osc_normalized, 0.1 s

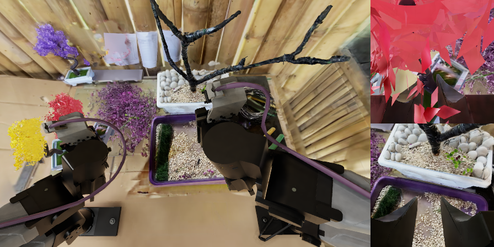R 250 -43 192, 91 25 -32, 27 -96 1, 31. L 241 295 96, 86 43 -26, 42 -90 -10, 15. Camera 66 6 547, 42 0 -91, -1 -100 -1

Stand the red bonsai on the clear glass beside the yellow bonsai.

[0.000, 0.000, 0.000, 0.000, 0.000, 0.000, 0.29, -0.011, 0.007, -0.009, 0.000, 0.000, 0.000, 1.00]
